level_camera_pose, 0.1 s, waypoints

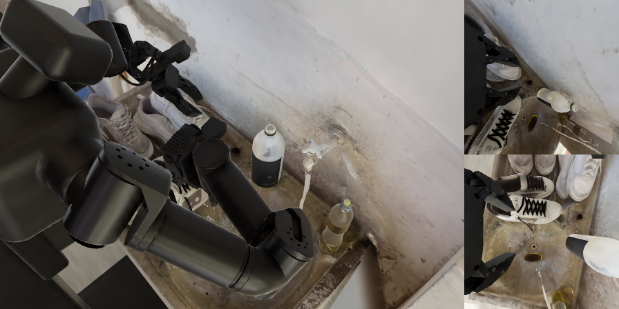R -87 984 563, 8 100 3, 80 -5 -59, 103. L -102 946 850, 62 79 -2, -4 0 -100, 55. Camera 1137, 0 82 58, 100 0 0
R478746391508600503580495441103 L475737462562579498496500400055

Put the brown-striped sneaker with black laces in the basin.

R470743397511599504581494441103 L475737463562579498497500400055
